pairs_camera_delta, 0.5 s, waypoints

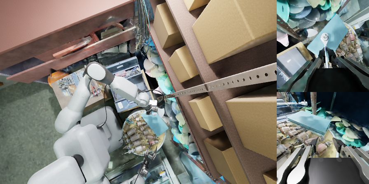R 139 478 1097, 48 -65 59, 86 48 -18, 49. L 110 190 1097, 24 47 85, -15 88 -45, 8. Camera 1230, 0 -8 -100

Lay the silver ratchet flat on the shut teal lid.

R: position x=+0 y=+0 z=+0 rotation rx=+0.0 ry=+0.0 rz=+0.1 grip=+1 | L: position x=+36 y=+56 z=+48 rotation rx=+0.0 ry=+0.6 rz=+2.5 grip=-8
